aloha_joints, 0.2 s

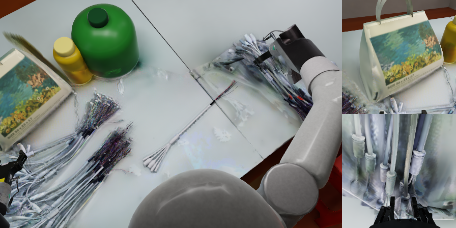R joints 82 70 -125 -41 -99 -31 -36, 401 -672 40, 30 -4 -95, 0 100 -4, 31. L joints -15 31 -3 -95 -15 54 -28, 567 317 169, 78 -24 -58, -29 -96 0, 69. Camera 108 2 1091, 28 -20 -94, -59 -81 0
[-0.268, 0.535, -0.057, -1.655, -0.254, 0.939, -0.482, 1.00, 1.436, 1.227, -2.184, -0.724, -1.722, -0.549, -0.622, 0.45]

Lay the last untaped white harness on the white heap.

[-0.268, 0.535, -0.057, -1.655, -0.254, 0.939, -0.482, 1.00, 1.445, 1.232, -2.183, -0.729, -1.726, -0.551, -0.623, 0.47]
